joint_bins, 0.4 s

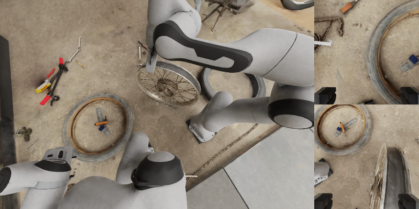R joints 30 -30 0 -125 8 100 23, 341 -31 516, 2 17 -98, 77 -63 -9, 77. L joints 46 -41 23 -159 17 118 31, 112 564 302, -2 -3 -100, 94 -35 0, 78. Camera -20 132 961, 33 -16 -93, -47 -88 -1

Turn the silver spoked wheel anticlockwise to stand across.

117 119 127 124 115 114 133 255 128 128 128 128 128 128 128 255
